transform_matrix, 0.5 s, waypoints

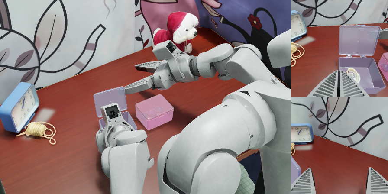R 446 -35 94, 75 44 -50, 51 -86 0, 118. L 333 132 53, 77 -19 -61, -23 -97 3, 1. Base. Camera -455 547 1004, 60 -43 -68, -58 -81 0
right matrix: 0.424 0.512 0.747 0.446 0.258 -0.859 0.443 -0.035 0.868 0.004 -0.496 0.094; gripper: 0.118
left matrix: 0.603 -0.226 0.765 0.333 -0.119 -0.974 -0.194 0.132 0.789 0.026 -0.614 0.053; gripper: 0.001
base: 0.000 0.000 0.000

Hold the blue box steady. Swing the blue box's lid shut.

right matrix: 0.424 0.512 0.747 0.411 0.258 -0.859 0.443 -0.027 0.868 0.004 -0.496 0.101; gripper: 0.119
left gripper: 0.000
